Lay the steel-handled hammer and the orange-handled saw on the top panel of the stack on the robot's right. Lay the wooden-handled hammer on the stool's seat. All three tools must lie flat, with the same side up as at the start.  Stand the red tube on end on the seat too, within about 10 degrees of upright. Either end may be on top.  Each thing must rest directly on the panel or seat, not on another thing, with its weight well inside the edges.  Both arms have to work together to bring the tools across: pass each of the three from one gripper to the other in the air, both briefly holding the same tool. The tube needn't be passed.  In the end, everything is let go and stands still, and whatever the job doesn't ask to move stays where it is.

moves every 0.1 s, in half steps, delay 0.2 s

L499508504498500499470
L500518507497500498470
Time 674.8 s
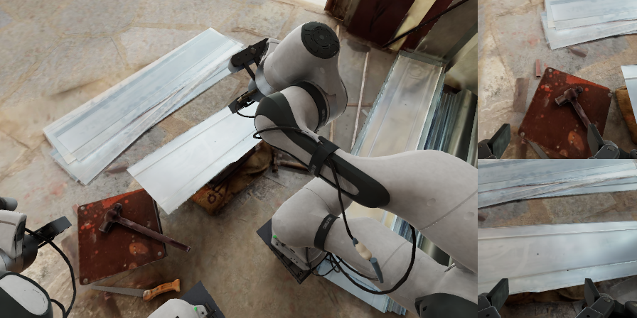C564 R505643368469587538579502561089e591596243 L387645271470588537579501562089e498594168

L499540519490496493474
L500556527488494489483
L498564533485490486492
L498560533487486488500
L500550527488488489500
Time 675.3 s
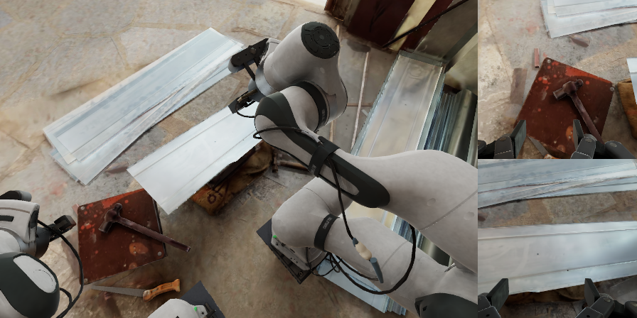C564 R505643368469587538579502561089e591596243 L388654274475592529577501564059e493588174

L499552524487484488500
L499558524486478485500
L499544524488484489500
L499542524490480487500
L503550522489472484500
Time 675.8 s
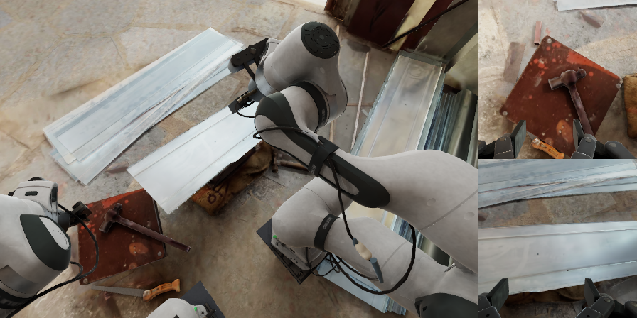C564 R505643368469587538579502561089e591596243 L388670281483598514566501575059e481575189

L505566531487472480500
L501564536488474479500
L500538520492484487500
L502540521494488488500
L506548522494486485500
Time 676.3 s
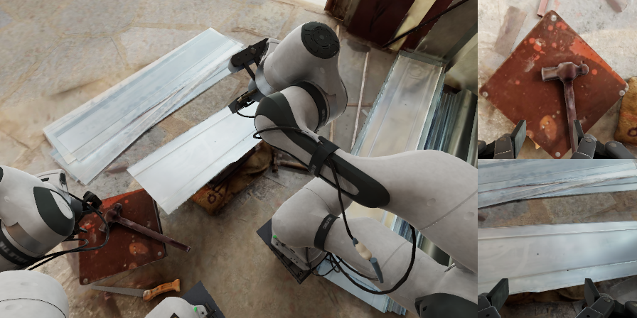C564 R505643368469587538579502561089e591596243 L389684288497600502548500588059e466568206

L503560527493488482500
L497548528494492488500
L501532518496494492500
L503528512496496492500
L500524513498498493500
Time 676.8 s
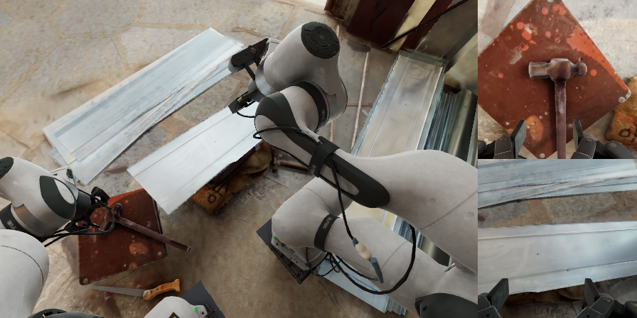C564 R505643368469587538579502561089e591596243 L390696293509600497539500592059e452567218

L499520512498498493500
L501510506
L501508506
L501510506500500497500
L501514508
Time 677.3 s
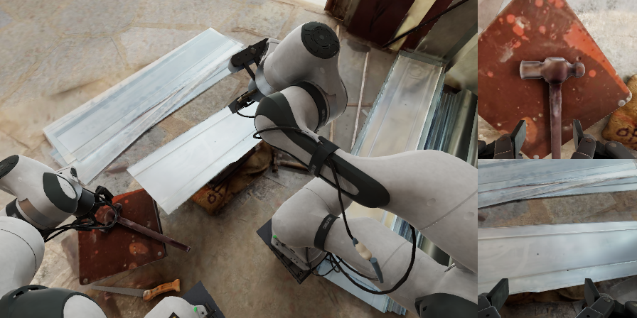C564 R505643368469587538579502561089e591596243 L390702295514599495537500593059e445568223

L501516508498500496500
L501512508500500497500
L501506506
hold
hold
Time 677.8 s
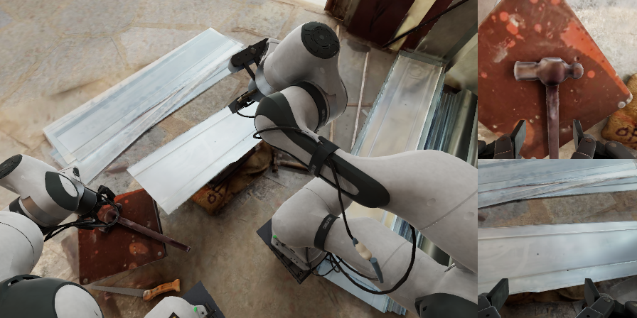C564 R505643368469587538579502561089e591596243 L390705297516598494537499593059e442569225

hold
L503512500
L504522498
L505550496
L506566495
L505554496
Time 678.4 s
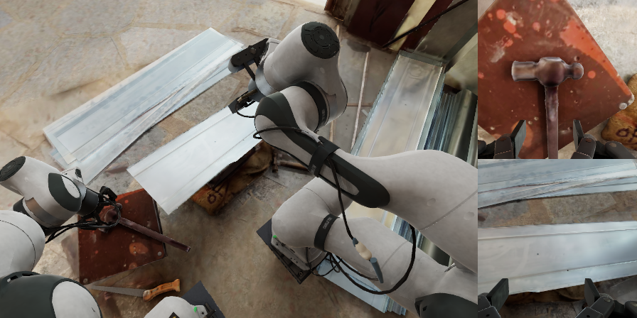C564 R505643368469587538579502561089e591596243 L391708296517598494537499593059e441570226

L502542497
L504532495
L505540494498500499500
L502534497
L500518500
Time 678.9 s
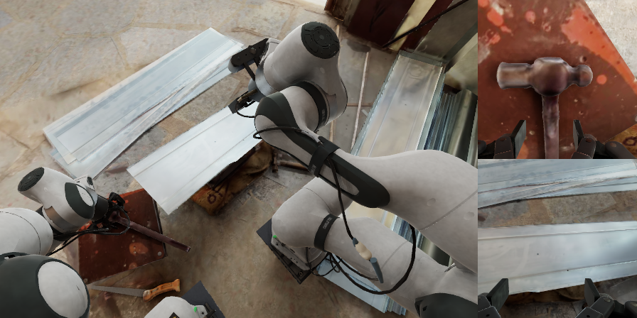C564 R505643368469587538579502561089e591596243 L393722295517598494537499593059e435572231

L500512500
L501514498
L500518497
L500518497
L501516498
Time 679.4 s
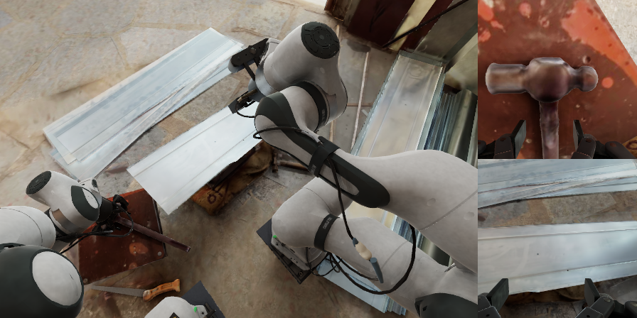C564 R505643368469587538579502561089e591596243 L393726295518598494537499593059e431574234

L501514498
L501512498
L500506497500500500460
L500502497500500500460
L498500499500500500460
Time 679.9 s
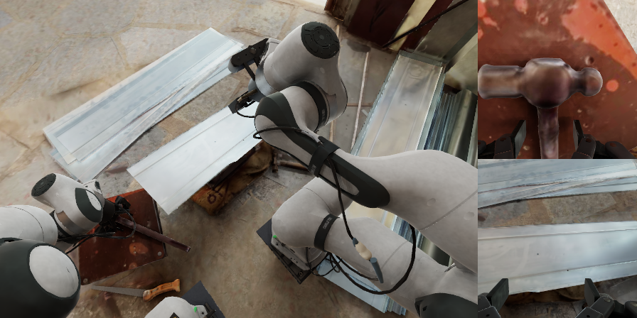C564 R505643368469587538579502561089e591596243 L394728295518598494537499593056e430575235

L500500500500500500460
L500500500500500500463
L500500500500500500472
L500500500500500500477
L500500500500500500477
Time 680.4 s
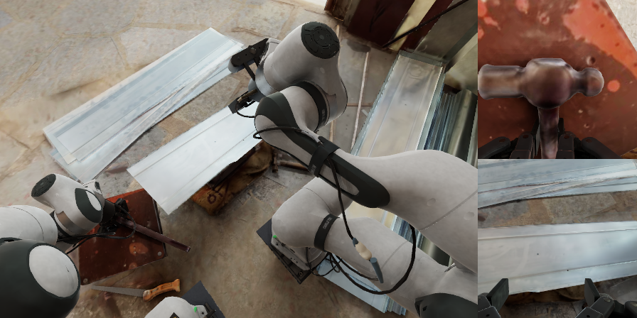C564 R505643368469587538579502561089e591596243 L394728295518598494537499593023e430575235

L500500500500500500477
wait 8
R498500499500500500470 L500494500
R497498500498498499470 L500486500
R488496499495494496473 L503460500
R480494500490490493483 L504436501
R472490501489488492492 L510420503498498496490
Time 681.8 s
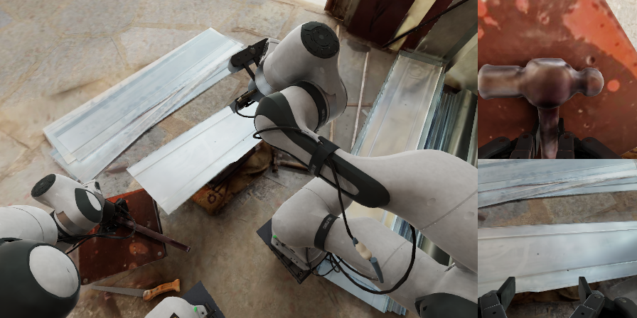C564 R505643368469588537579502562072e591595244 L394728295518598494537499593023e431574235

R473488503488488489500 L518424503496496492490
R477490501490490490500 L516434505496498492490
R476490499490488490500 L519432511497496490490
R472490501490486490500 L526430512497494488490
R472488501488488489500 L530426513495494486490
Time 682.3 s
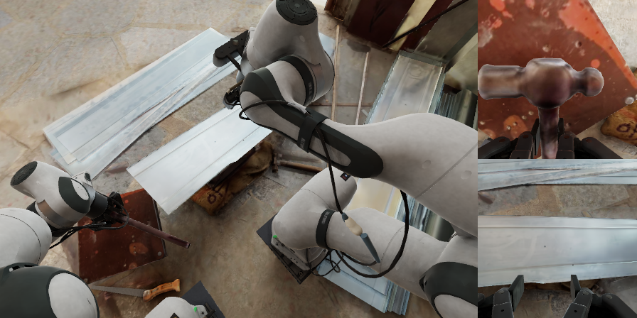C564 R498641368474593525571501570060e587585255 L398710296523597492535499594023e440570228

R482490504492494494500 L516450509496498492490
R482492501492492494500 L520454513494496491490
R478492499492488491500 L529450519495492486490
R469490502490488487500 L541432525495492484490
R479492505493492492500 L524448518496494489490
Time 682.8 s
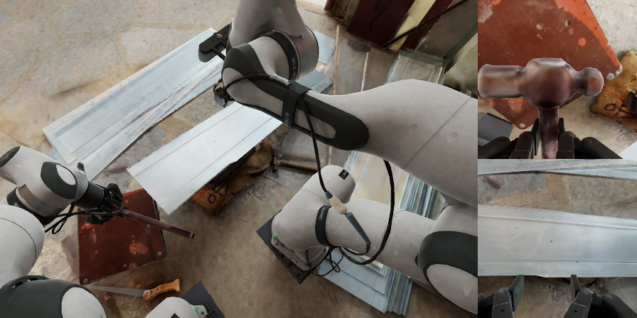C564 R493639368479596516565502576060e582579263 L404698298533594490531499595023e444569225

R482492501493492492500 L525456516494494488490
R478490499493488490500 L532452524495490484490
R468488503490486487500 L544438535495490479490
R476494505493492492500 L528454523497494488490
R480492503495492494500 L528464523495492486490
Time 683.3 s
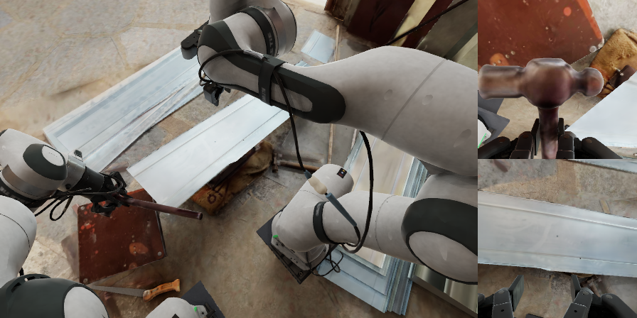C564 R487637368487599508558501582060e575573272 L413686305546588490524499597023e444569226

R477490498494488491500 L533460532496488482490
R466490502491488486500 L545444543496488475490
R477494508496494489500 L527460527498494486490
R479492505494492491500 L528470526496494485490
R477490498496488489500 L538468536494490481490
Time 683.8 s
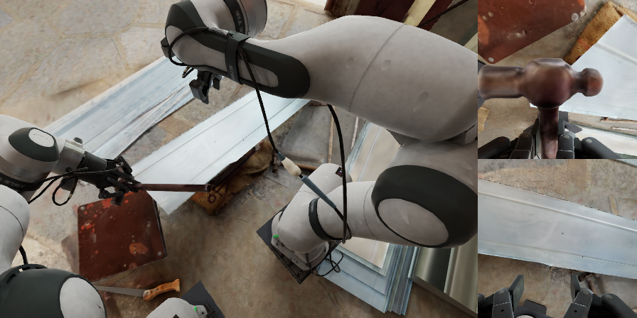C564 R480635369496600501550501586060e565569282 L422677313559580492516499599023e441570229

R463492503492488484500 L550456550496488475490
R459496505493488482500 L545462553498490476490
R463494503494488485500 L546468549496490475490
R466492499495488486500 L546472552496492475490
R482496501497492490500 L529478534499496484490
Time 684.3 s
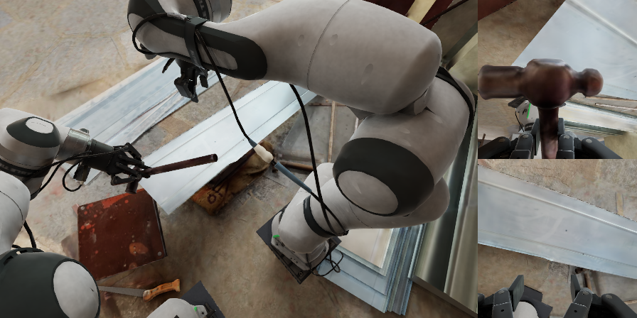C564 R472634369507600496541501591060e554567290 L432671323573568496507499600023e437572233

R479500502497492490500 L529480531499496484490
R475502497496490489500 L537482540498496479490
R463504493495488484500 L552482558497496473490
R474504501497492488500 L530486540497498483490
R481506499497492490500 L528486533499500484490
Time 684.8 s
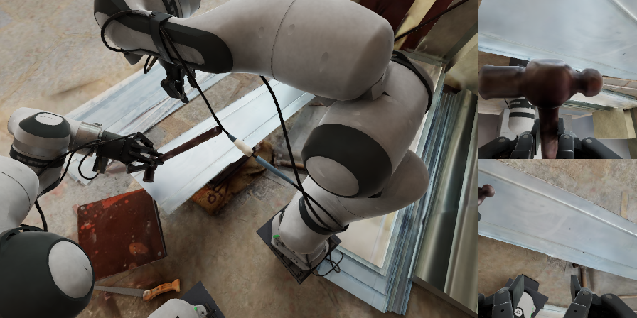C564 R465634368518598493532501595060e544568297 L443669334584554498502499600023e431576240

R484510491497490488500 L536486539500500480490
R475518487497488483500 L553494556499500474490
R479514495498494489500 L535494541497500483490
R490514493498494489500 L527490535499502484490
R498518486498490486500 L533488537499504482490
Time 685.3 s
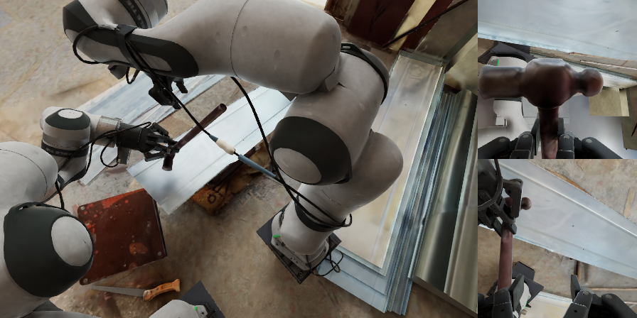C564 R458639366531595493524500597060e533570302 L454671347592539498502500600023e425584251

R489530482497488483500 L546496546498504479490
R490520493499494492500 L527496530500502487490
R502514494499494492500 L513484520500502490490
R508516486498492489500 L512482514498502489490
R506528482499492484500 L522490521498502489490
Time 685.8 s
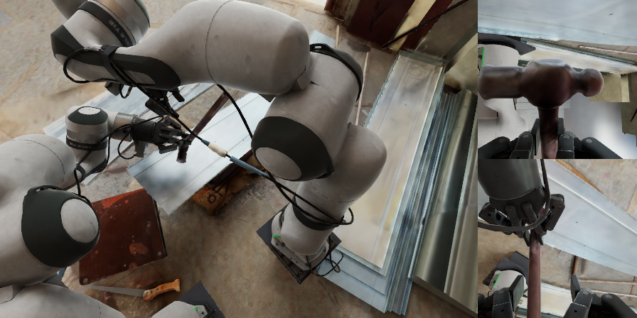C564 R457644363540591493517500599060e527572304 L461673354596529496504500600023e421591258

R502524491500494490500 L519492519499502492490
R505512496500494493500 L507482510
R506508495499496494500 L500480503
R506512492499496494500 L500484503
R504512495499496494500 L503484502499502494490
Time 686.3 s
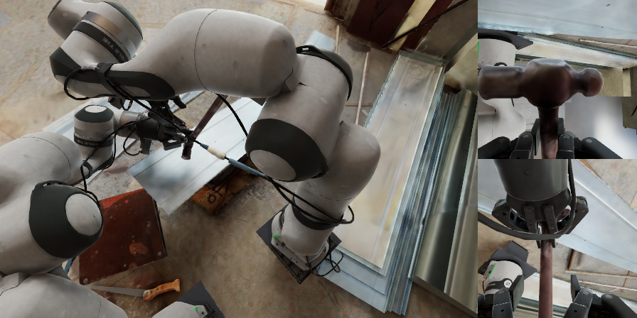C564 R458649359549587495510500599060e524573305 L464673357597525495505500600023e420595261

R502510497501496496500 L503484502
R502508497501498496500 L502484501
R504506498501498496500 L499482502
R501504498 L499482502
L500486500
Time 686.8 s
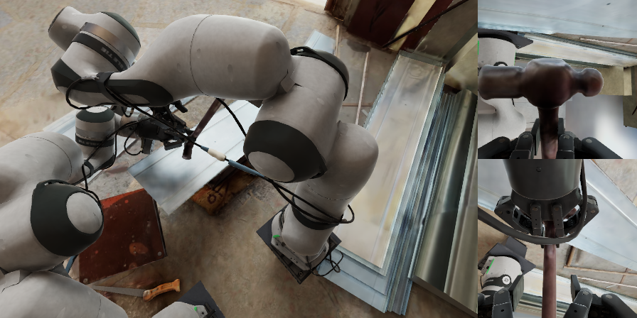C564 R459651358552585496508499600060e524573304 L465673358597524494506500600023e420596262

L501494498
hold
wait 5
R507510500
R513518500
R520534500
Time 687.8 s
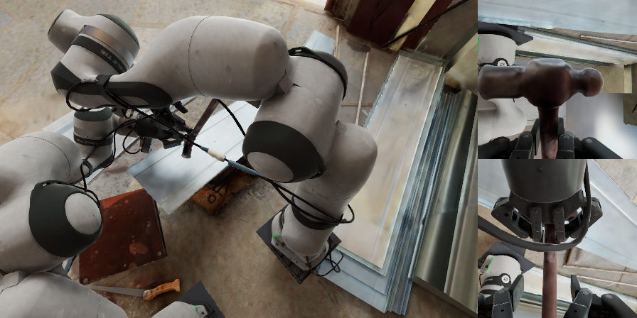C564 R459651358553585497508499600060e523573304 L465671358597522494506500600023e419596262

R523536499
R523534499
R514522501
R510516500
R510516500
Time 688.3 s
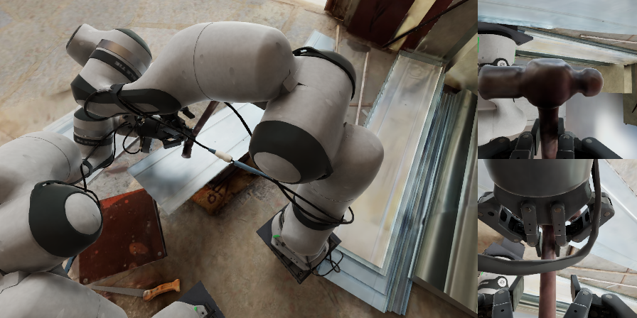C564 R464659358553584497507499600060e526572304 L465671358597522494506500600023e419596262

R511516498
R510514500
R508512499
R507510500
R507510500
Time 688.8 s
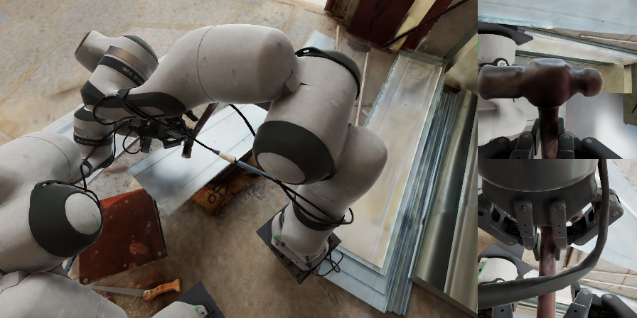C564 R466662358553585497507499600060e527571303 L465671358597522494506500600023e419596262

R507508500
R506506499500500503460
R503504500500500503460
R501500498499500502460
R501502498499500502460
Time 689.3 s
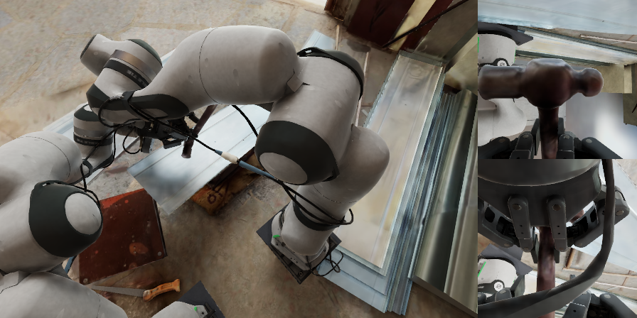C564 R467664358553585497507499600047e528571303 L465671358597522494506500600023e419596262

R501502498500500500463
R500502500500500500472
R502502501500500500478
R502502501500500500478
R502502501500500500478
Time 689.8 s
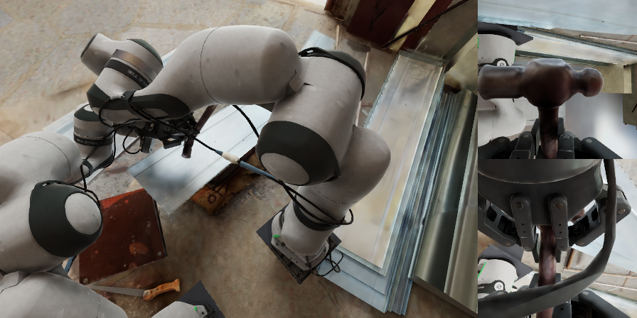C564 R467664358553585497507499600023e528571303 L465671358597523494506500600023e419595262

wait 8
L498500499500500500530
L498500499500500500530
L498500499500500500530
R498488499 L498520506499498504522
R494482495 L504524505499498504513
R501490496 L500516503
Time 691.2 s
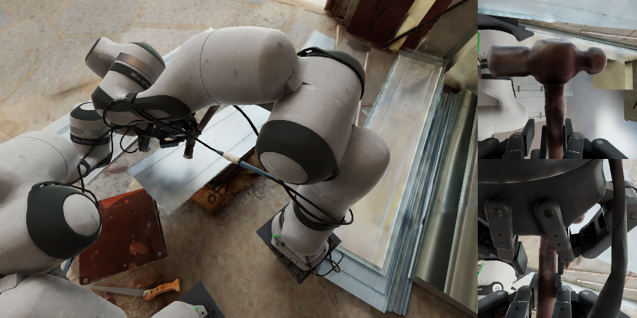C564 R468666358553585497507499600023e528571303 L464669357598521493507500600044e419595261

L497508500
L498504499
hold
hold
hold
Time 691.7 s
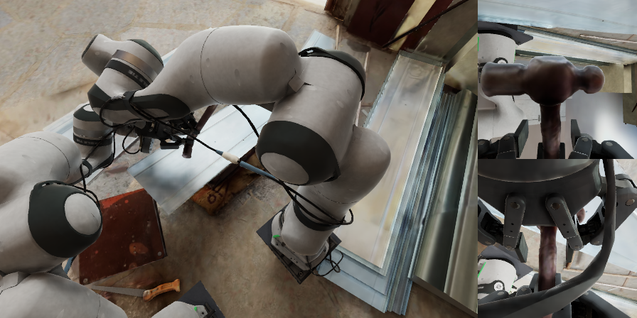C564 R468664358553585497507499600023e528571303 L465671358597522494506500600054e419595261

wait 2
L494498501
L486496502
R507504500 L464496498
R516508502500504500490 L446494495
R534516505500508500490 L432500487499500502500
R546522509502508501490 L433504480
R542520507502506501490 L445504480
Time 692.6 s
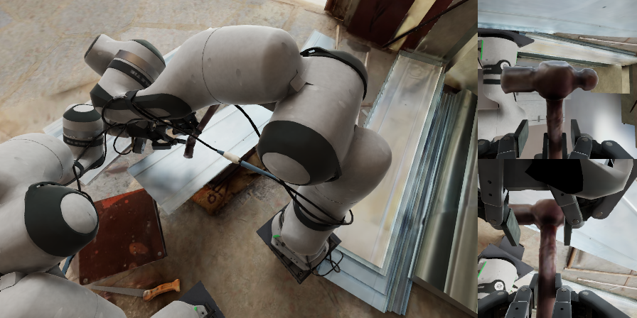C564 R470665358553585495509500600023e529571302 L456671357597523495505500600054e417596261

R548522508502508501490 L450508473500500503521
R556524512500512500490 L451516466501500506521
R568532516500514500490 L445516457501500506517
R540520507500506500490 L466506472500500503508
R537516507502506501490 L475508469500500503500
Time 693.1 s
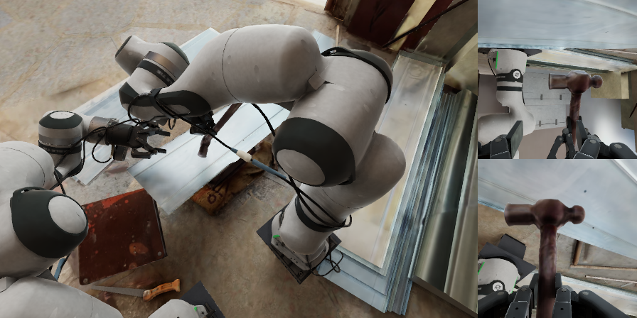C564 R483671361552585490519500598023e535569301 L441674350596527495505500600069e413596258

R547518510502510501490 L474512458499498504500
R571528518500514500490 L458518442501496506500
R549522511500508500490 L470510460
R538516509502508501490 L483510463499500504500
R549516511502512501490 L482512457498498506500
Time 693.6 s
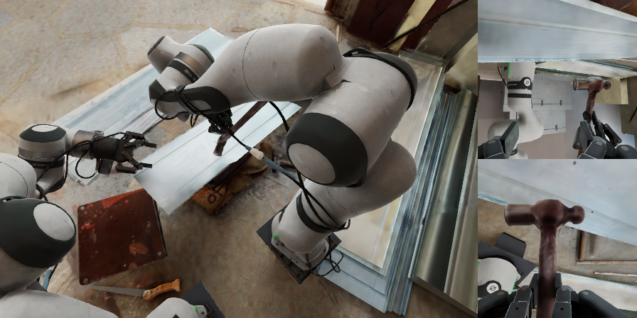C564 R497676364551585485528500596023e541568300 L431677339595530497503500600074e412593253

R571524518500514500490 L468514439500496507500
R549520514501508498490 L478508456
R539518511503508500490 L486512462502498504500
R549516511502512501490 L488514456501496506500
R573522519500516500490 L476514438500494507500
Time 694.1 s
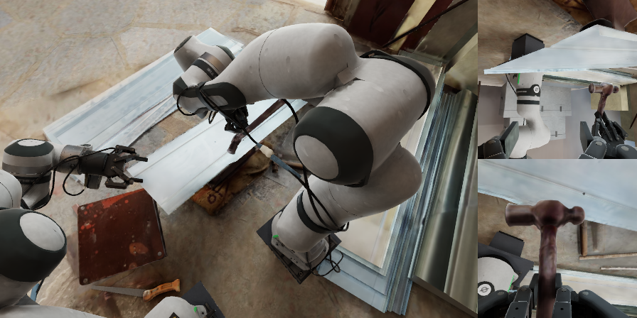C564 R509681367549585480537500593023e545568299 L425680328594535499501500600074e414588247

R549516514500510500490 L485506457499496504500
R539516511500508500490 L489512464501498506500
R546518514500512500490 L489516457500496507500
R570524520500518500490 L481514441500492507500
R548518516501510498490 L488506459501496506500
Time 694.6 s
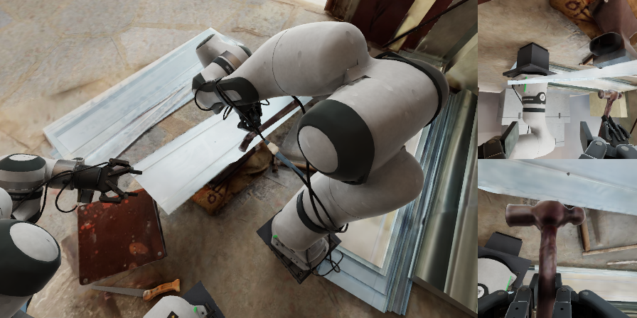C564 R523685370546585475548500588023e547568300 L421684316592540502498500600074e416584242

R538516513501510498490 L492512464501498506500
R546518514500514500490 L490514460500496507500
R571524522500518500490 L484516444500492507500
R548516516500510500490 L490508460499494504500
R538514513501510498490 L495510466499496504500
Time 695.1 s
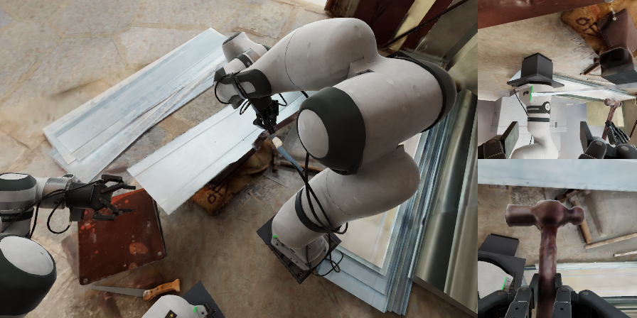C564 R538689374542585468560500580023e548568302 L417687304589545507493500600074e420579236

R546516514500516500490 L490516460500496507500
R572522524500520500490 L484516444498492509500
R549516518500512500490 L491508461501494506500
R536514515500510500490 L493510465501496506500
R546516514500514500490 L491516458497496508500
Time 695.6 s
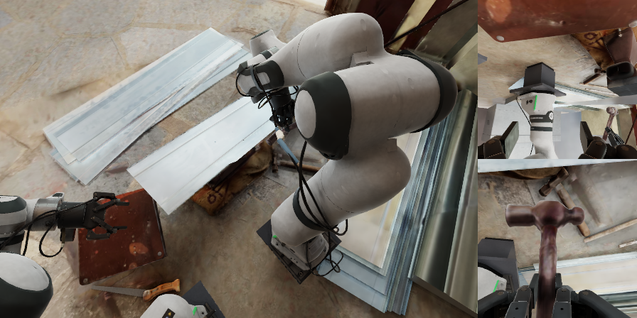C564 R552693378537585463571500571023e549569307 L414690292586550511487500599074e424575230

R572522521500520500490 L487518443498492509500
R549516518500512500490 L493510462501494506500
R536512515498512499490 L493512465499496504500
R543514517498516499490 L490518460497496508500
R572520521498520499490 L486520445498492509500
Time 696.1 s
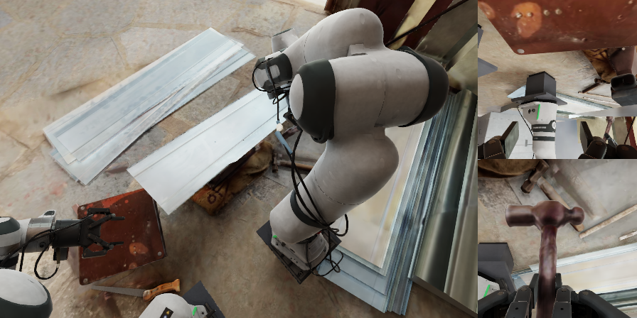C564 R564697382532585459579500561023e548570313 L411694281582555515482500598074e428573225

R550516517500512500490 L494512461501494506500
R538512516500512500490 L493514465498496506500
R544514515500516500490 L490520460497496508500
R573518519498520499490 L488522446498492509500
R554516515500512500490 L493512462501494506500
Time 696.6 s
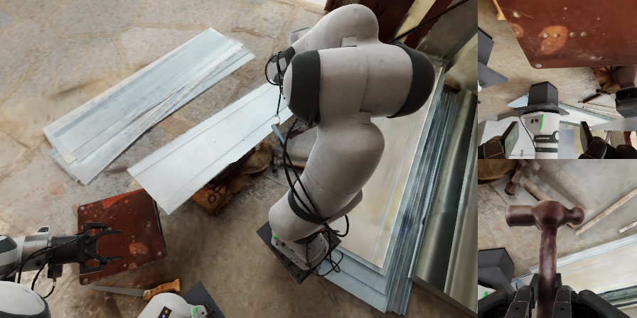C564 R577701386526585454587500549023e547573320 L408698271578560518478500598074e431571222

R539512514500510500490 L494516468498496506500
R545512516500516500490 L491522461497496508500
R573518519498520499490 L488528446497492508500
R554514515498512499490 L493514462499494504500
R540512513500510500490 L494518468499498504500
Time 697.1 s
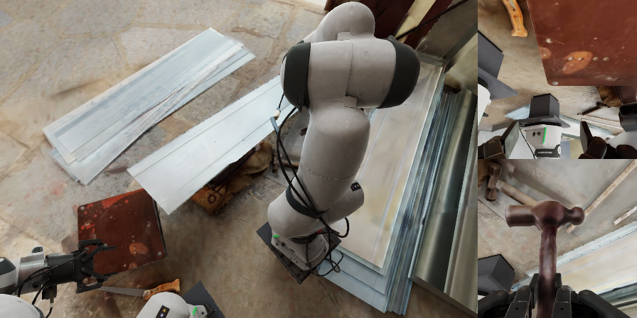C564 R592705390519585451594500535023e547578330 L406704259573565521472500596074e433570218

R546510512500514500490 L493524462497498508500
R576516514498518499490 L491532448497494508500
R556512512498510499490 L493518465499496504500
R540510513500510500490 L494520471499496504500
R547508510500514500490 L492530464497496508500
